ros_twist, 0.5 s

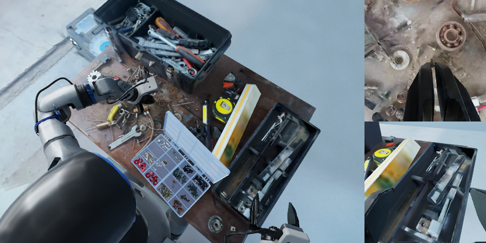R 228 -277 142, 89 36 -27, 36 -93 -4, 82. L 300 208 12, 45 -29 -85, -55 -83 0, 4. Camera 116 -68 680, 26 19 -95, 60 -80 0

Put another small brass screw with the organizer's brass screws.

right_twist: {linear: {x: 0.000, y: 0.000, z: 0.000}, angular: {x: 0.00, y: 0.00, z: 0.00}}
right_gripper: {position: 0.082}
left_twist: {linear: {x: -0.049, y: -0.040, z: 0.069}, angular: {x: -0.03, y: 0.10, z: -0.26}}
left_gripper: {position: 0.000}
